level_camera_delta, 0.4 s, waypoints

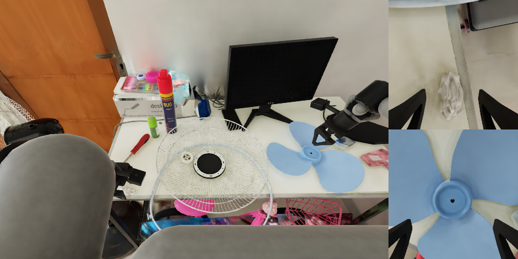R 446 520 457, -13 97 20, 83 0 56, 89. L -252 623 317, 21 98 -5, -21 0 -98, 57. Base. Camera 645, -2 72 70, 100 3 0

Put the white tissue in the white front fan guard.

R500500500500500500501 L500502500500500500501 B500500500
